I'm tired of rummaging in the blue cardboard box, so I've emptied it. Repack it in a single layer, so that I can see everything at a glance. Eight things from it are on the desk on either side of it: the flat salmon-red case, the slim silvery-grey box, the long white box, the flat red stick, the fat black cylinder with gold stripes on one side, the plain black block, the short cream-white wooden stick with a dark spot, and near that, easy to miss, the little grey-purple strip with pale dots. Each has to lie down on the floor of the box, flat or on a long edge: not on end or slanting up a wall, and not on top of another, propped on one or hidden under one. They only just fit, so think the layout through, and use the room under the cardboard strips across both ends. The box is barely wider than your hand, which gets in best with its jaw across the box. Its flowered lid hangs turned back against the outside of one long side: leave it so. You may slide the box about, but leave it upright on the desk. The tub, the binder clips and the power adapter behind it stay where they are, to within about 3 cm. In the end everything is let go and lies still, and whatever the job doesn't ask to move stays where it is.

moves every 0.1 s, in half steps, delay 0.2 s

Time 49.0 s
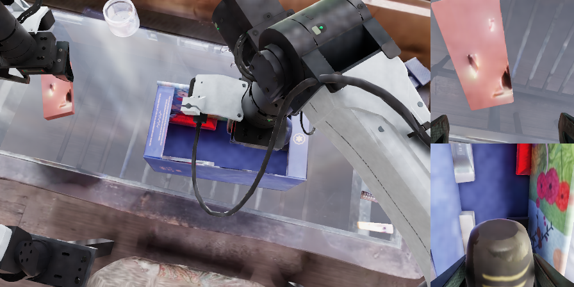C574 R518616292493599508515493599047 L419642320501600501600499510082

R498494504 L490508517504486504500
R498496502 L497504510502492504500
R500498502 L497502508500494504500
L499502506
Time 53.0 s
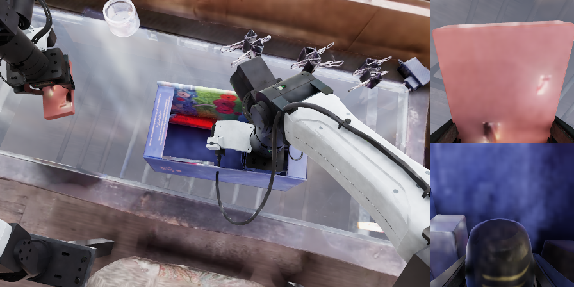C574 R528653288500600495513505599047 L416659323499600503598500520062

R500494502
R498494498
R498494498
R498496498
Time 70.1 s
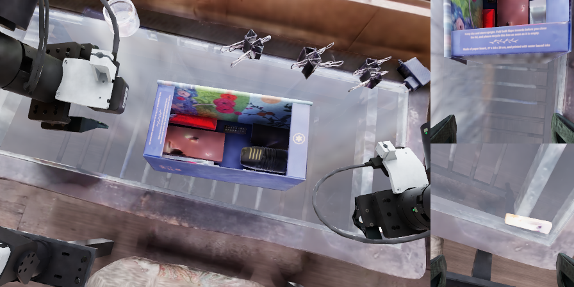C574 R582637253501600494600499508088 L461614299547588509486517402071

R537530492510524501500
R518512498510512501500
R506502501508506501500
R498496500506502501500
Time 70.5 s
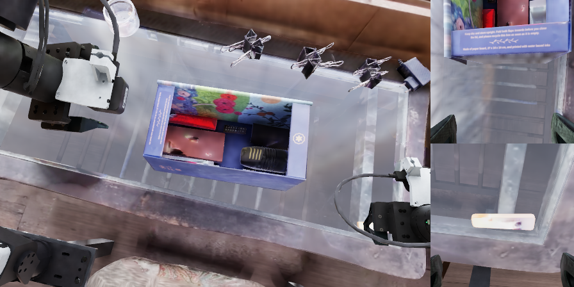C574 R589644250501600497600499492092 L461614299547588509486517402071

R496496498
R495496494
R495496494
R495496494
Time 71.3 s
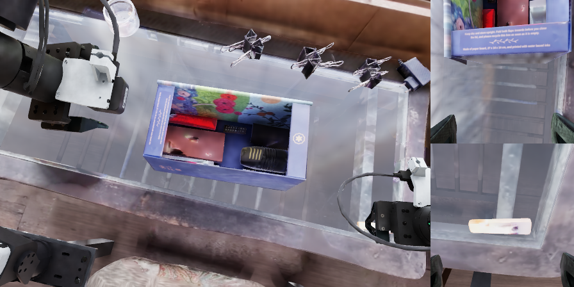C574 R589644250501600500600499491092 L461614299547588509486517402071

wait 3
R500530498
R500558498
R500576498
R503576510
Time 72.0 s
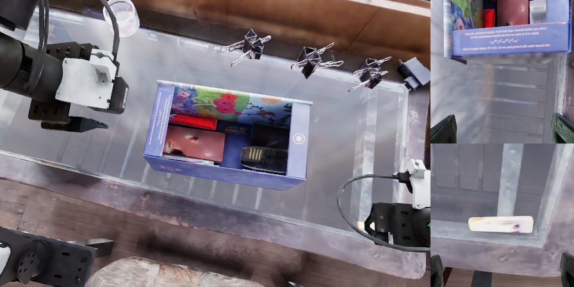C574 R588647248500600498600500491092 L461614299547588509486517402071

R506558521506500497500
R509544525508500497500
R509526525508500497500
R506514519508500497500
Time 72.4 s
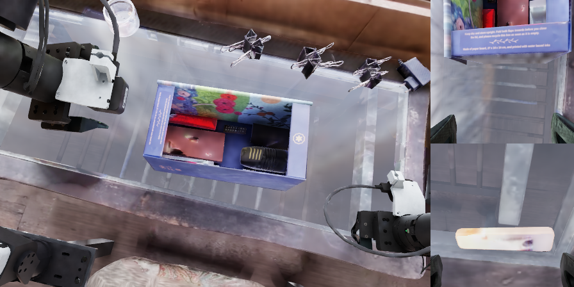C574 R588657247499600496600501491092 L461614299547588509486517402071

R504508514
R503506508
R501506506
R500504504
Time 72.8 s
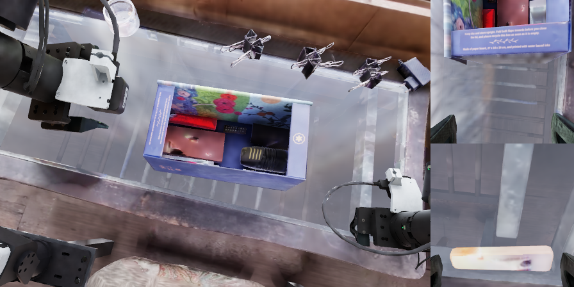C574 R589658249500600499600500491092 L461614299547588509486517402071

R500504504
R500504502
R500504502500500500472
R500504502500500500472
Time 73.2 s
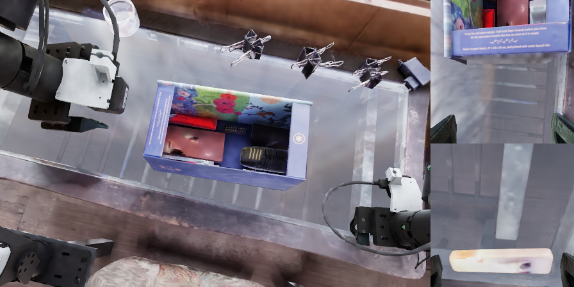C574 R589659249500600499600500491092 L461614299547588509486517402071

R500504500498500500484
R498504498498500500495
R498504500498500500495
R500504498498500500495
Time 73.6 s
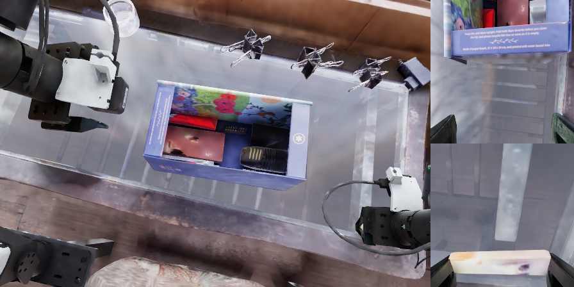C574 R589659249501600500600499491070 L461614299547588509486517402071

R500504498498500500505
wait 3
R496482500
R492462503
R466426518500478500500
R440396537504456500500
R419378547506440499500
R412378540502436502500
R411384528498434500500
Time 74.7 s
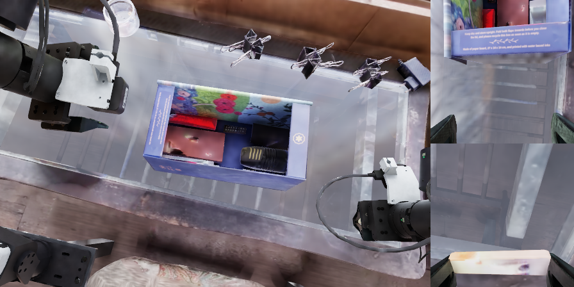C574 R581647256501600503600499508070 L461614299547588509486517402071

R412388524496434500500
R410398526494432499500
R409402531494430499500
R402420539494428497500
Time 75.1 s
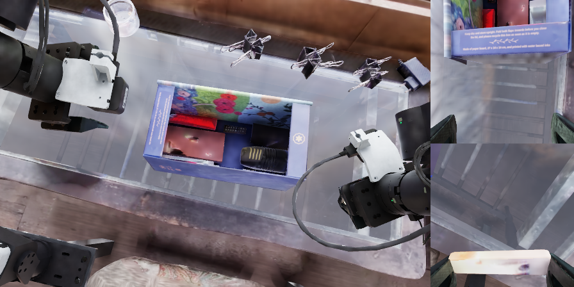C574 R566629266499600507591498542070 L461614299547588509486517402071

R396436544496426496500
R391460553496426496500
R390478559498426498500
R388488563500428498500
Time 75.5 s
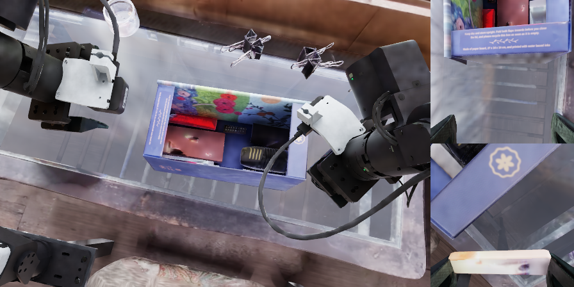C574 R548619277498600507569497573070 L461614299547588509486517402071

R386492561502428498500
R391496547502432500500
R397498532502436500500
R421500513500448498500
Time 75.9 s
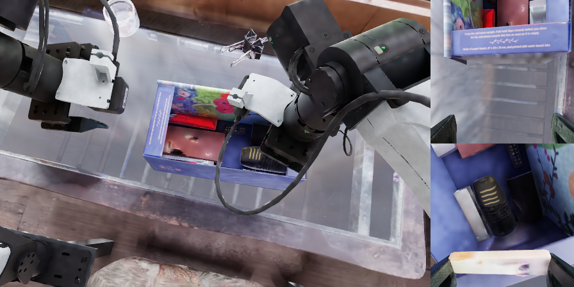C574 R528620291496600507539495592070 L461614299547588509486517402071

R438500505500458498500
R467496496498474498500
R487492493498484500500
R497488492498492500500
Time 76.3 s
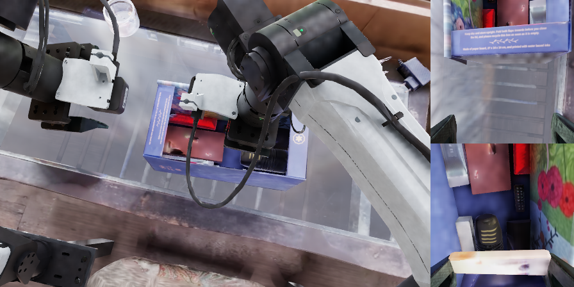C574 R516621294495600507519494598070 L461614299547588509486517402071

R499488494498494500500
R499488494
R497488494
R498492496
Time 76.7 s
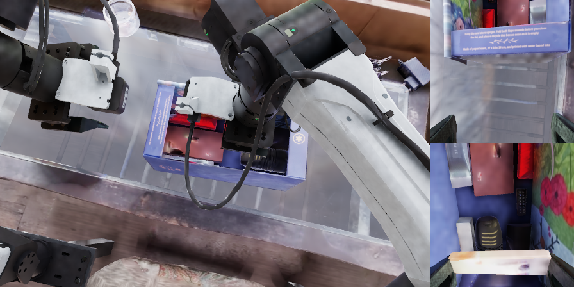C574 R516621293495600506516495599070 L461614299547588509486517402071

R500496496
hold
hold
hold
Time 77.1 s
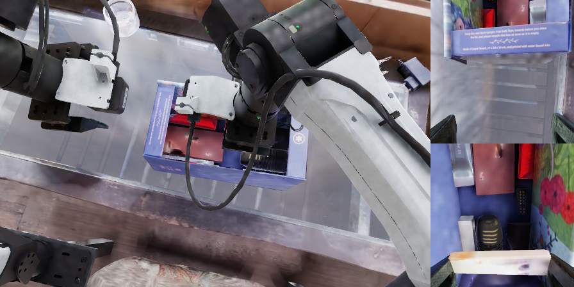C574 R516620293495600506515495599070 L461614299547588509486517402071

hold
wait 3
R496540496490500499500
R493578493478500499500
R494610487467500496500
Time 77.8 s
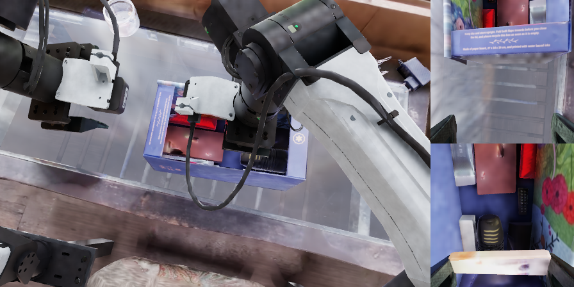C574 R516620293495600505515496599070 L461614299547588509486517402071

R500624482461500494500
R502616482465500496500
R504602483472500499500
R507590489482500500500
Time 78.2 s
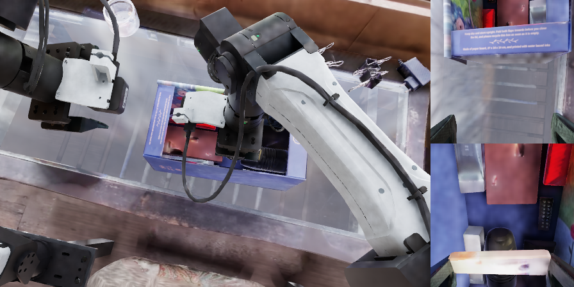C574 R514638291498599488514513598070 L461614299547588509486517402071

R507584495490500501500
R508570499
R506556501
R504536504
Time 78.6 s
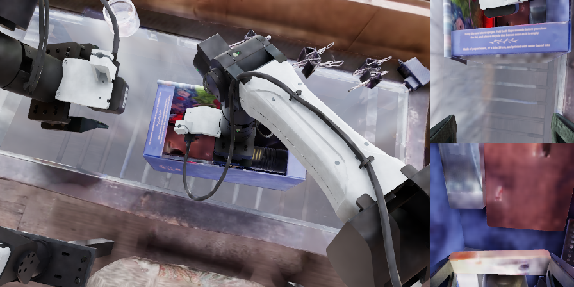C574 R514651289499598480513520597070 L461614299547588509486517402071

R506522503
R508514499
R511512495
R513512492
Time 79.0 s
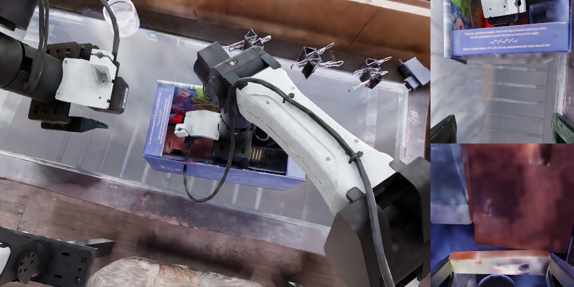C574 R513654291498598482513518597070 L461614299547588509486517402071

R513512492
R511510495496502498514
R508504497498502500509
R504504498500502500505
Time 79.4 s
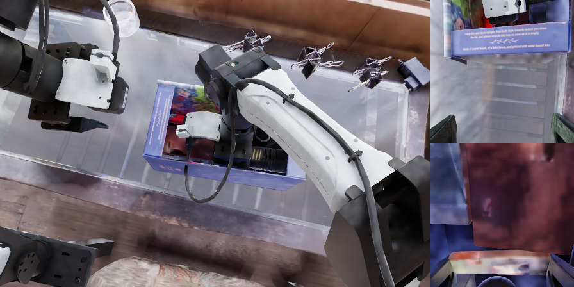C574 R514655290498598480513520597077 L461614299547588509486517402071

hold
hold
R498496502
R498496502
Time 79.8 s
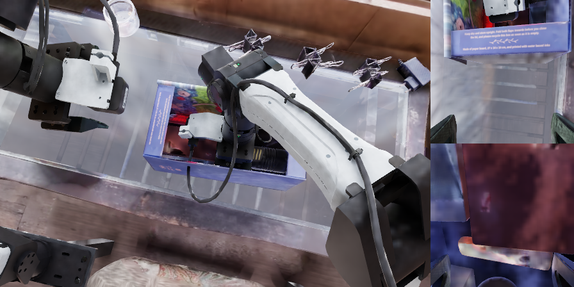C574 R515656290498598480514521597079 L461614299547588509486517402071

R498496502
R498496502
R498478504
R499460508
R502426516518500498500
R502396522534500496500
R508368517542500499500
R512348517545502505500
R515344508536500512500
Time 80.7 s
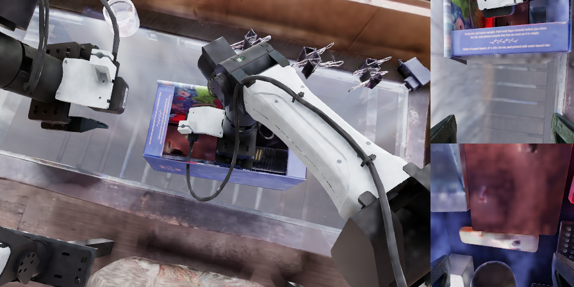C574 R515646292498599489514511598079 L461614299547588509486517402071

R520352502526500517500
R558388493520498520500
R589414490519498526500
R621444484519496526500
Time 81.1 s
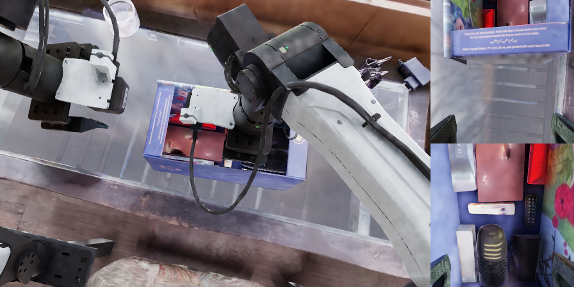C574 R517625292489599505514496599079 L461614299547588509486517402071

R623464488521494528500
R612468493523488530500
R604466496525486529500
R589456500525484527500
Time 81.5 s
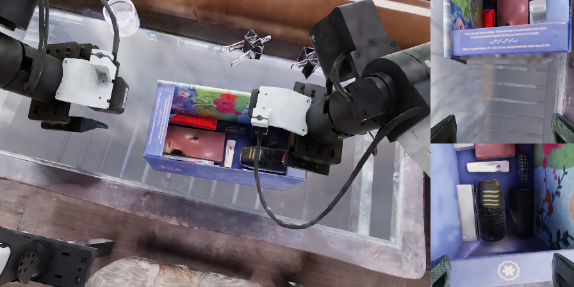C574 R541620287478597511519493598079 L461614299547588509486517402071

R574452496525482525500
R550456494520482520500
R535464490514484517500
R511474489509486511500
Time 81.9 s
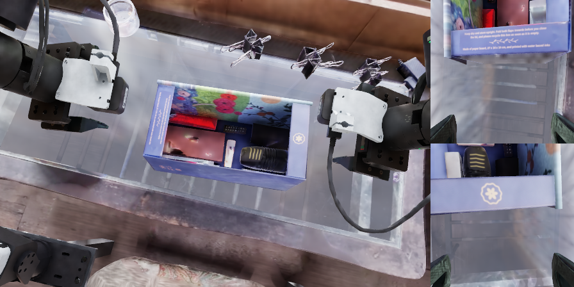C574 R558615288467592520519485597079 L461614299547588509486517402071

R497480490507488507500
R491482493505490506500
R493482495504494504500
R495482494504496504500
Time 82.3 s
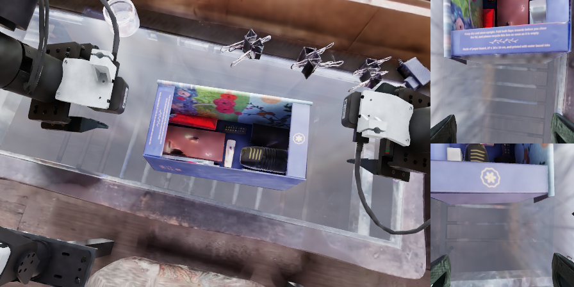C574 R560614287462590521515484598079 L461614299547588509486517402071

R496482496
R498484498
R500486500
R500490502
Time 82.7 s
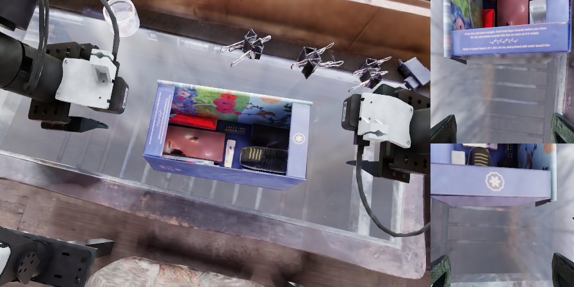C574 R559613286461590520514484598079 L461614299547588509486517402071

R500494504
R500494504
hold
hold
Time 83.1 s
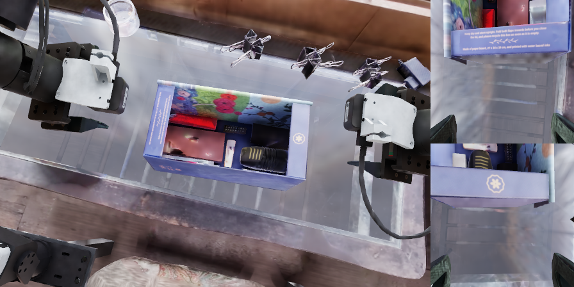C574 R559612286460589521514483598079 L461614299547588509486517402071

hold
hold
hold
hold
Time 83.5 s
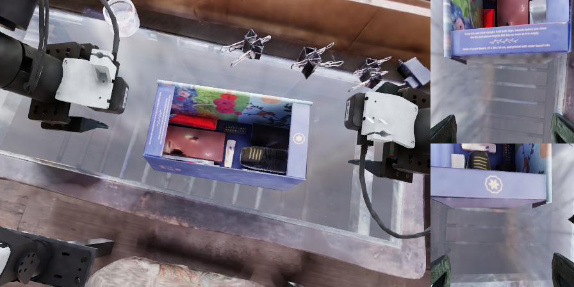C574 R559612286460589522514482597079 L461614299547588509486517402071

hold
hold
hold
hold
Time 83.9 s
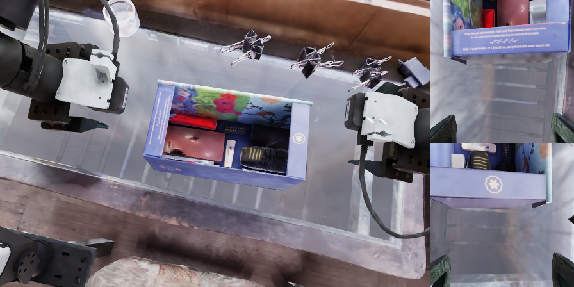C574 R559612286460589522514482597079 L461614299547588509486517402071

hold
hold
hold
hold
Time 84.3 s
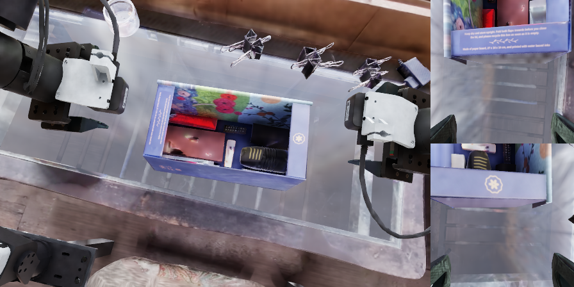C574 R559612286460589522514482597079 L461614299547588509486517402071

hold
hold
hold
hold
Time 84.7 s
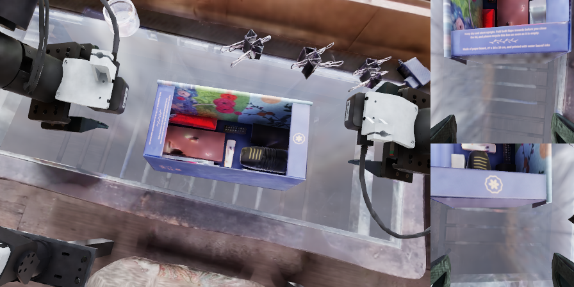C574 R559612286460589522514482597079 L461614299547588509486517402071

done
